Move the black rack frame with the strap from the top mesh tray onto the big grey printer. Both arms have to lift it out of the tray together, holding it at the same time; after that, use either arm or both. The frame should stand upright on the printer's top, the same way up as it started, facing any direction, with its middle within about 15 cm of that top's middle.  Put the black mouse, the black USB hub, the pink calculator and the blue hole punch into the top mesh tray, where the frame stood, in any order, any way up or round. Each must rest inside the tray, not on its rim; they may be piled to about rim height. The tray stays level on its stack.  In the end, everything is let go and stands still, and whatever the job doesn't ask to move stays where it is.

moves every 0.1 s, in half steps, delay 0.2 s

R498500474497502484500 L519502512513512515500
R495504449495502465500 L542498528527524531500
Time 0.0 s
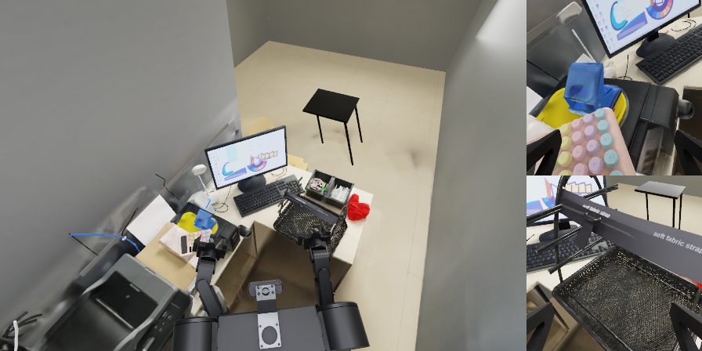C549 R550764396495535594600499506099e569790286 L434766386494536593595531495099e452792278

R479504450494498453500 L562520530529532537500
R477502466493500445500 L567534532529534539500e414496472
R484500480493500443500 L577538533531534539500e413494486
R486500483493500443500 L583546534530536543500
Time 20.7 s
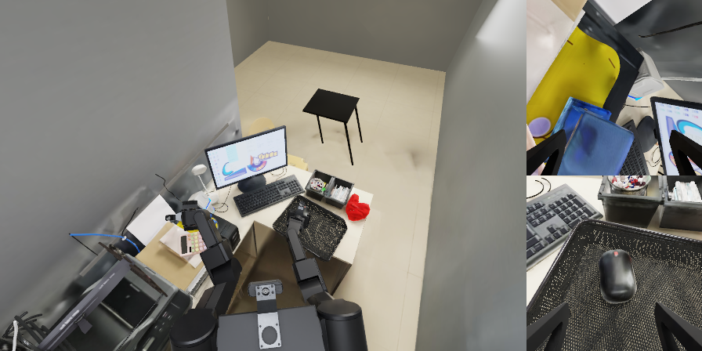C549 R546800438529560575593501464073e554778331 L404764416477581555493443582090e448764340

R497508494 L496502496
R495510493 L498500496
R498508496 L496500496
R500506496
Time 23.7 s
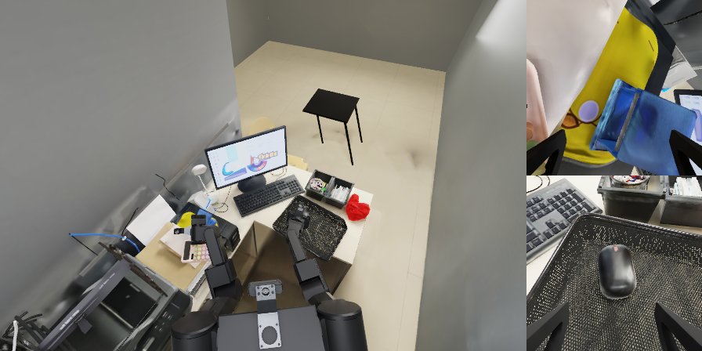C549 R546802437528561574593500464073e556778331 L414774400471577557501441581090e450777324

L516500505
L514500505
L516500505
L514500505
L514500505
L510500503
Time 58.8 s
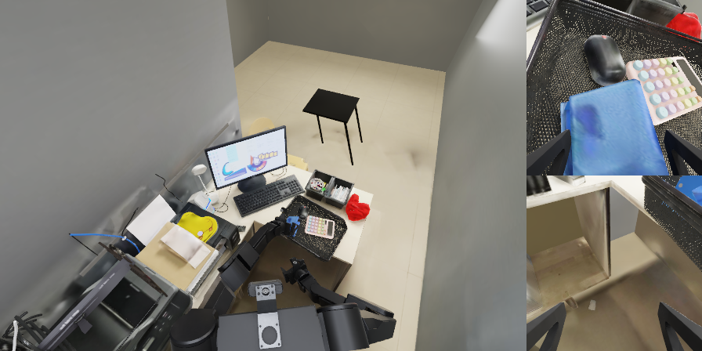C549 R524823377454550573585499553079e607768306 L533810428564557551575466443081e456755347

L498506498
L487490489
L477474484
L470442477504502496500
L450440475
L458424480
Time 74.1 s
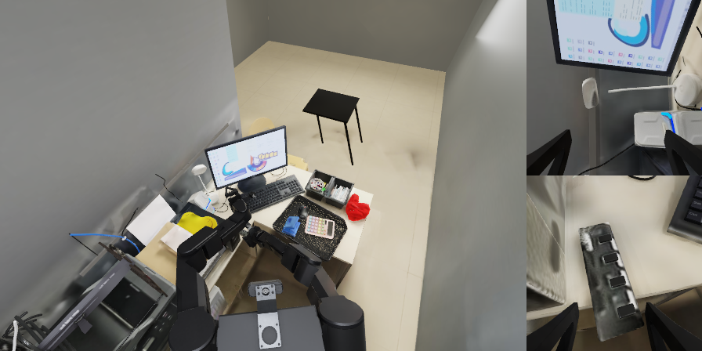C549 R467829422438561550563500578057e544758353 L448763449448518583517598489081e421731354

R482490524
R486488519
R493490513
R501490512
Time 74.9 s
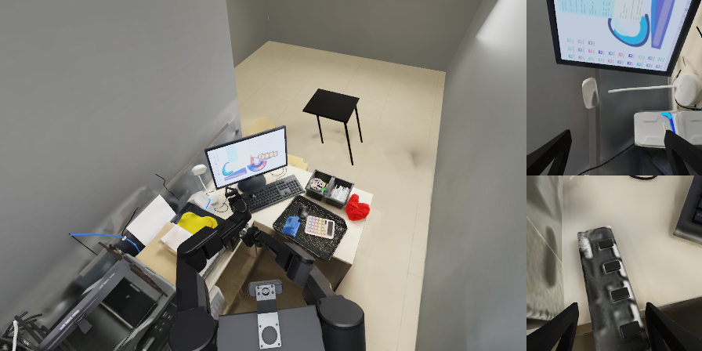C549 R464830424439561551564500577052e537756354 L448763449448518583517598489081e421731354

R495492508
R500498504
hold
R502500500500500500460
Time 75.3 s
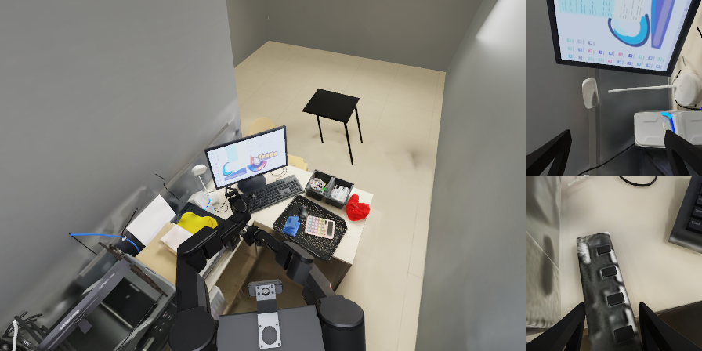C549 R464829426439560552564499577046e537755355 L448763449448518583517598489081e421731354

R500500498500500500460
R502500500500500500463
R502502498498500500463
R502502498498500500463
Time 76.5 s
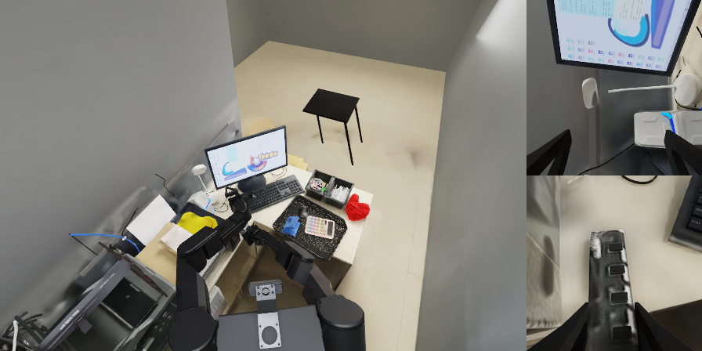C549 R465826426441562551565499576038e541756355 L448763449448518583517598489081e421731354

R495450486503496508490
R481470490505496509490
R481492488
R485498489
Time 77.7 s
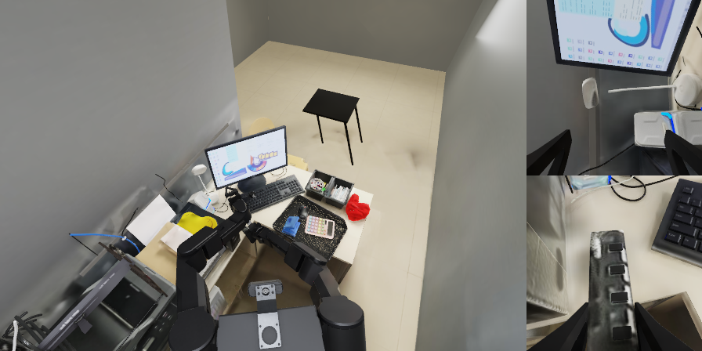C549 R468819425439560552565499576038e552759353 L448763449448518583517598489081e421731354

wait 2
R542480500498510504490
R585460498497522506490
R627442512499538512490
R642436525499548516490
R625428518503542516490
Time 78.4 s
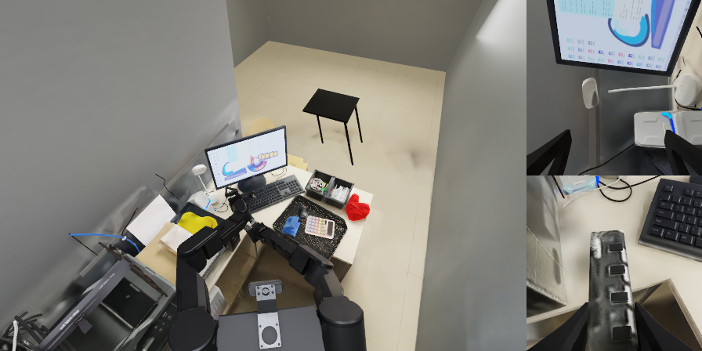C549 R482814425447560560577503564038e562762349 L448763449448518583517598489081e421731354

R616430511505536513490
R624438504503530506490e573512451
R640448505504528500490e577506451
R648454506506528497490
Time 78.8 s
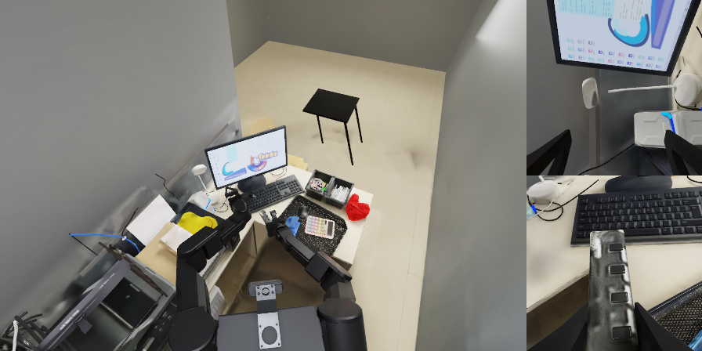C549 R503803428460556572590509542037e577766341 L448763449448518583517598489081e421731354

R644458501507526493490
R645472497505530492490
R645490491501534492490
R642522485497540492490
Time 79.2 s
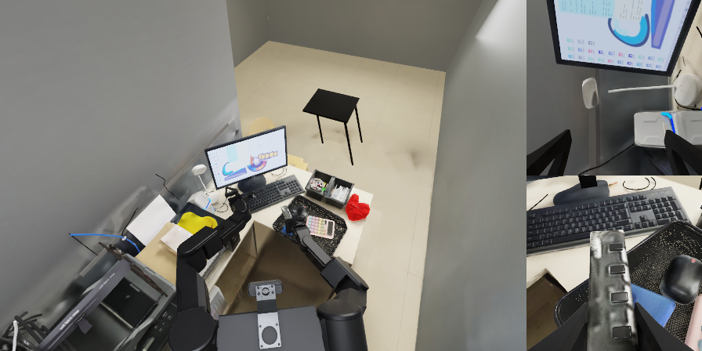C549 R535795429480555581598506520037e592766331 L448763449448518583517598489081e421731354

R640542481495544493490e516520453
R620566479492544495490e496530457
R612582480490546497490
R574588485490532495490
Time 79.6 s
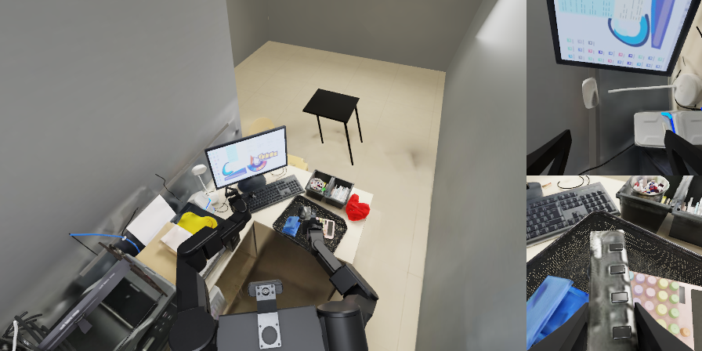C549 R563800425507556582599503489037e597768323 L448763449448518583517598489081e421731354

R555582487492522495490
R537568491492514497490
R527558494492508499490
R514536497
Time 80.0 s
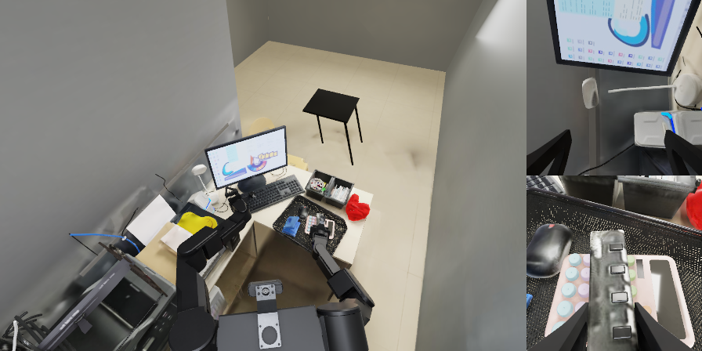C549 R573813423521559578596500473037e594772320 L448763449448518583517598489081e421731354

R512520497
R508510499498502498517
R508510499498502498517
R508510499498502500516
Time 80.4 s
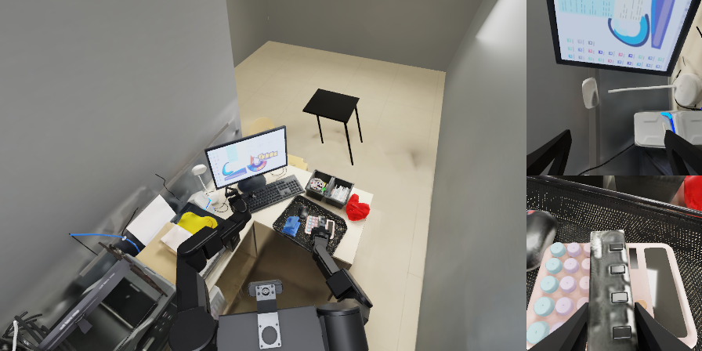C549 R574817423522560577596500472038e593773320 L448763449448518583517598489081e421731354

R506506499
R502502500
R502502500
hold
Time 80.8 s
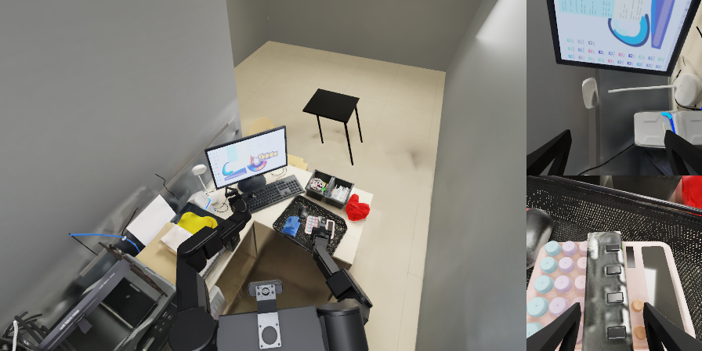C549 R575818423523560577596500471053e593773320 L448763449448518583517598489081e421731354

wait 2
R495484487
R492468475
R483438462
R484414456504496498500
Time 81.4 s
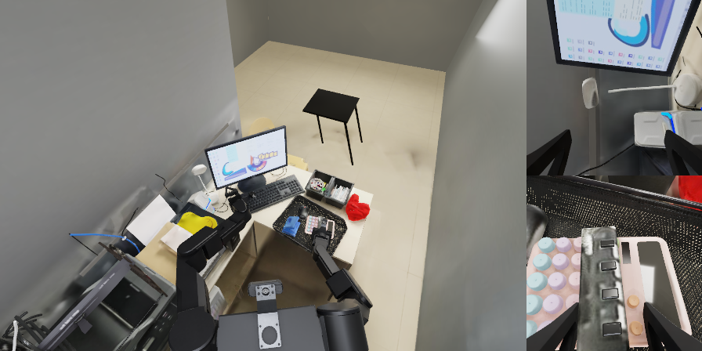C549 R574818420524562575595500470053e594772318 L448763449448518583517598489081e421731354

R480394460506492497500
R471392461506490499500e534484483
R474428479506492499500e517492490
R483470490506496501500
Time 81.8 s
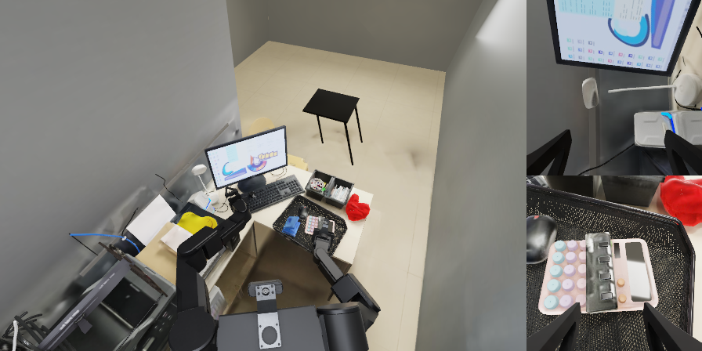C549 R573801413525562574595498470053e599771315 L448763449448518583517598489081e421731354

R496492496
R500496496
R502498496
R500498496
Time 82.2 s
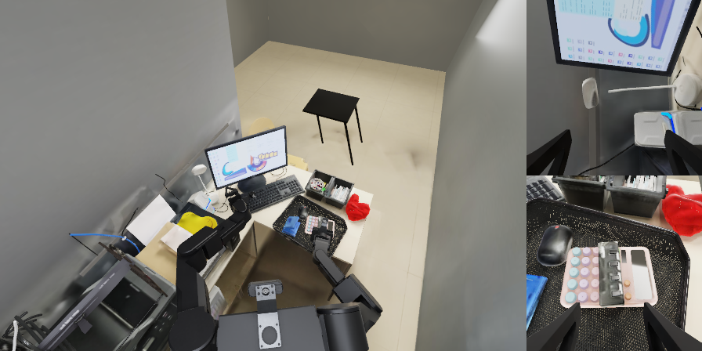C549 R571797412523561576596500471053e600770314 L448763449448518583517598489081e421731354

R500498496
hold
R500496500
hold
hold
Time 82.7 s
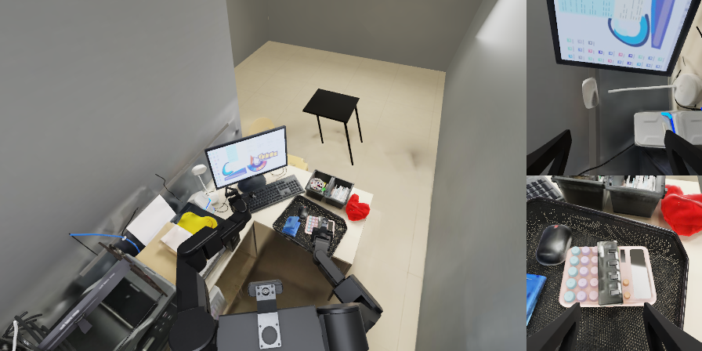C549 R571797411524560576596500471053e600770314 L448763449448518583517598489081e421731354

hold
hold
hold
hold
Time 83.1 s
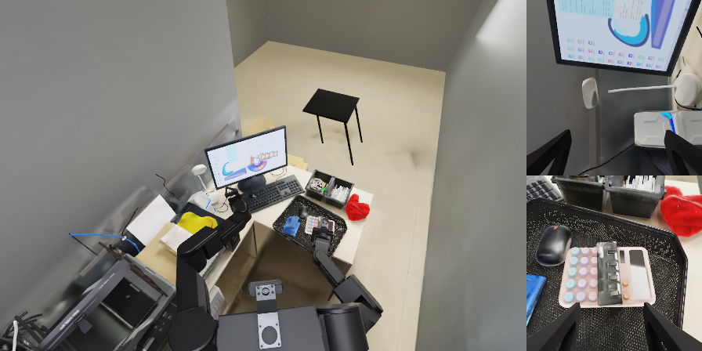C549 R571797411524560576596500471053e600770314 L448763449448518583517598489081e421731354

hold
hold
hold
hold
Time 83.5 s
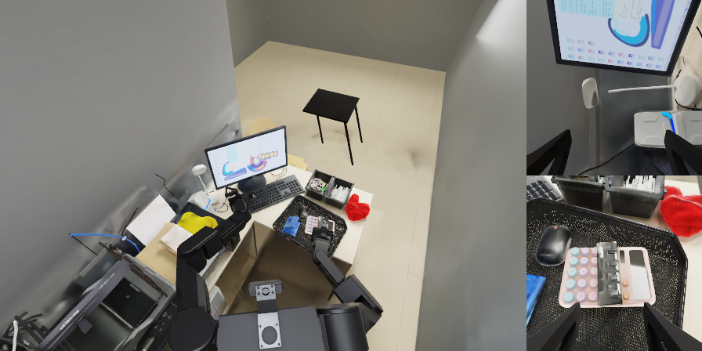C549 R571797411524560576596500471053e600770314 L448763449448518583517598489081e421731354

hold
hold
hold
hold
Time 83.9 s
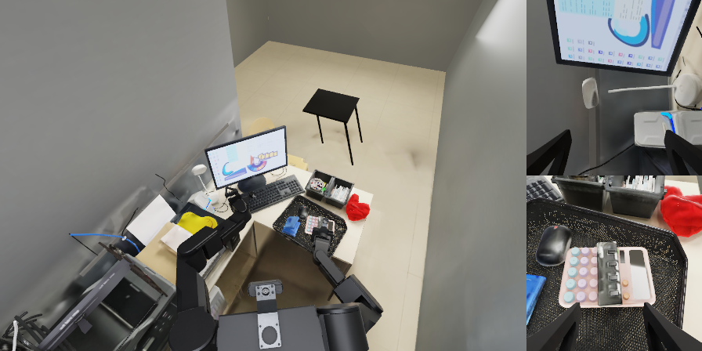C549 R571797411524560576596499471053e600770314 L448763449448518583517598489081e421731354

done
